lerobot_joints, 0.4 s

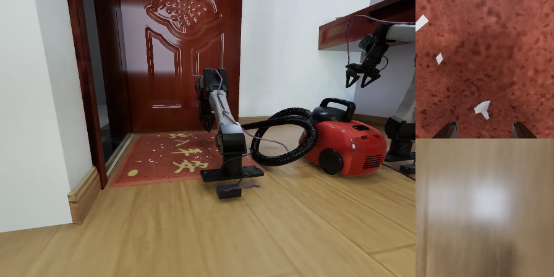R joints -12 74 91 -80 -6 -12, 271 -390 319, 47 1 -89, 2 -100 0, 90. L joints -2 146 139 -82 5 82, 493 316 88, 2 -8 -100, -100 -10 -1, 28. Camera -569 560 306, 95 -22 -24, -23 -97 0
{"right_j1.pos": -12.4, "right_j2.pos": 73.8, "right_j3.pos": 91.3, "right_j4.pos": -80.2, "right_j5.pos": -6.0, "right_j6.pos": -12.2, "right_grip.pos": 100, "left_j1.pos": -2.5, "left_j2.pos": 145.7, "left_j3.pos": 139.2, "left_j4.pos": -82.1, "left_j5.pos": 4.7, "left_j6.pos": 81.9, "left_grip.pos": 32}

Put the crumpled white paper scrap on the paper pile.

{"right_j1.pos": -12.4, "right_j2.pos": 73.8, "right_j3.pos": 91.3, "right_j4.pos": -80.2, "right_j5.pos": -6.0, "right_j6.pos": -12.2, "right_grip.pos": 100, "left_j1.pos": -0.9, "left_j2.pos": 150.9, "left_j3.pos": 141.2, "left_j4.pos": -82.5, "left_j5.pos": 1.2, "left_j6.pos": 85.1, "left_grip.pos": 32}
